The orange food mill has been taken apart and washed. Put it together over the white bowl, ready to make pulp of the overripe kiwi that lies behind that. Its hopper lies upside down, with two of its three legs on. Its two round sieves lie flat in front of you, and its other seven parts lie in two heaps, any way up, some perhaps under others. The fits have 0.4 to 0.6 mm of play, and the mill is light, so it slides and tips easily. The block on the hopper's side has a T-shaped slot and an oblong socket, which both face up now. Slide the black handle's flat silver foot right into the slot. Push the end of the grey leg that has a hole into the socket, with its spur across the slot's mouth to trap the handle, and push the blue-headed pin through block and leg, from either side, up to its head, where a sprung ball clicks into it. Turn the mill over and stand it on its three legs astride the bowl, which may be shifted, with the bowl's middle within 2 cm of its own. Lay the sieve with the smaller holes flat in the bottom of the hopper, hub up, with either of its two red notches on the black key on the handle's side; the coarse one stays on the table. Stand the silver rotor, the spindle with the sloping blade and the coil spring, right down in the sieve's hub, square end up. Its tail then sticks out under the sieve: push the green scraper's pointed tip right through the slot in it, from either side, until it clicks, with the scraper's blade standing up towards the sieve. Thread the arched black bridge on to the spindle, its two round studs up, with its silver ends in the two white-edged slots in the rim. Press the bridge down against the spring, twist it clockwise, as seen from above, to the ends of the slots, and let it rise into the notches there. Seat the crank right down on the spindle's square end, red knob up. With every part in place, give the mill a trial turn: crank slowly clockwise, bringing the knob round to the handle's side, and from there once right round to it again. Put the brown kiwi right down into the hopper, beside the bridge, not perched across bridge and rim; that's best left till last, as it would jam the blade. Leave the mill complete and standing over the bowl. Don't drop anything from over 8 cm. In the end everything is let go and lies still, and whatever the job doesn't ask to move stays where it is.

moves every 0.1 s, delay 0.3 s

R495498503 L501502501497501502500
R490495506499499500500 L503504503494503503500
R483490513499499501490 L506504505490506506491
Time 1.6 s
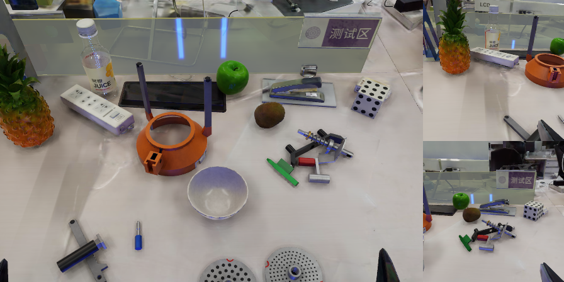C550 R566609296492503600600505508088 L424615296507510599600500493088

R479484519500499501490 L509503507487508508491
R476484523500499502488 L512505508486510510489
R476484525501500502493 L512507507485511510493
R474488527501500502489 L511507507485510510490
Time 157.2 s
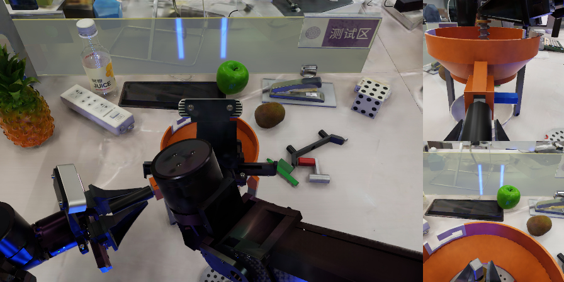C550 R502602338500530595600502499010 L477621324588497547547502412020

R499503500
R499503500
R499503500
R499503500499500500520
R499503500500500500520
R500501499500500500515
R501495498
R501487493
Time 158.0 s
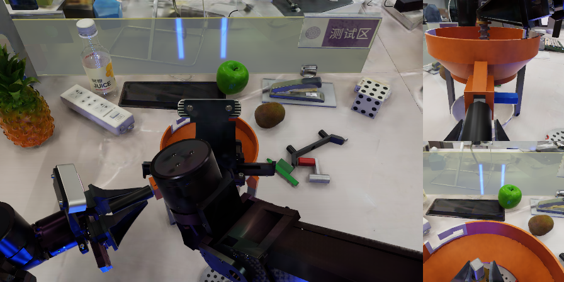C550 R501604339499531595600502501020 L477621324588497547547501412020

R501481487
R502472482
R502468480
R516471487499499500500
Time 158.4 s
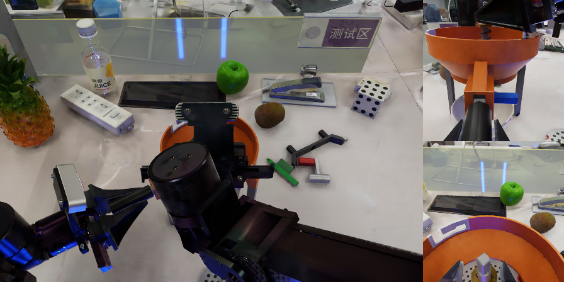C550 R501603337498532595600501501028 L477621324588497547547501412020

R529479494497497499500
R538493503494495497500
R537503506493493496500
R535507508492491496500
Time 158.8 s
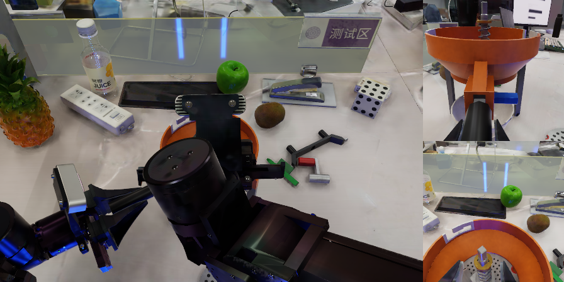C550 R504594331496533594600501503028 L477621324588497547547501412020

R521502505495493497500
R520504505495493497500
R525510507493491496500
R533512510492491496500
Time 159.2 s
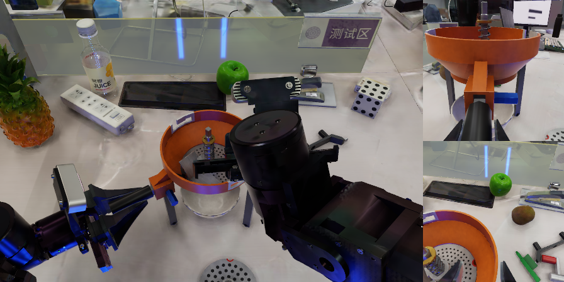C550 R518596333491544590599499510028 L477621324588497547547501412020

R529515509492489496496
R526518509491488495500
R524517508492489495500
R520521509492489495500
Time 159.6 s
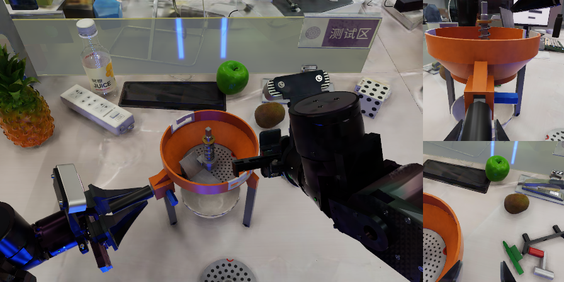C550 R529601336485554583598497520027 L477621324588497547547501412020

R518523510492488496500
R516522510492489496500
R513524510492489496500
R510527511492488496500
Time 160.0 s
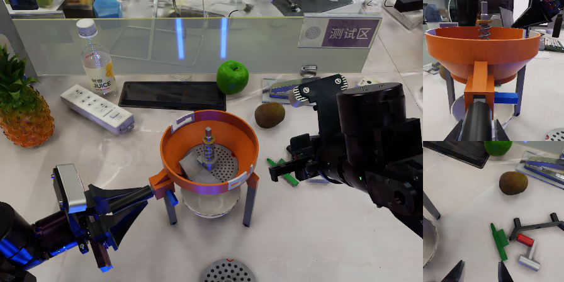C550 R539611339478566572595496532025 L477621324588497547547501412020

R510529510492488496500
R507530509493489496500
R504529510494489496500
R502528509494490496500
